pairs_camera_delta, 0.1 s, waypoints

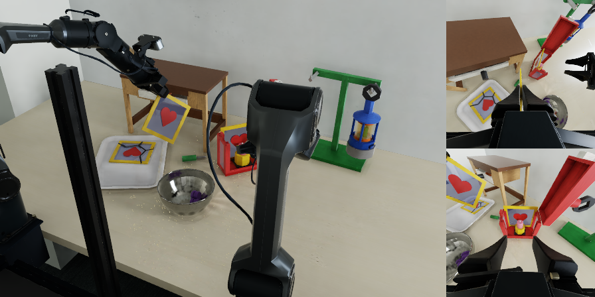R 90 -13 1067, -30 1 95, 94 -18 30, 49. L -153 -144 1096, 54 47 70, 66 28 -70, 4. Camera 706, 0 -84 -54

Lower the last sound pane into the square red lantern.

R: position x=+0 y=+1 z=+1 rotation rx=+0.2 ry=+0.1 rz=-0.3 grip=+1 | L: position x=+81 y=-24 z=-47 rotation rx=+17.5 ry=+11.8 rz=-6.5 grip=-4
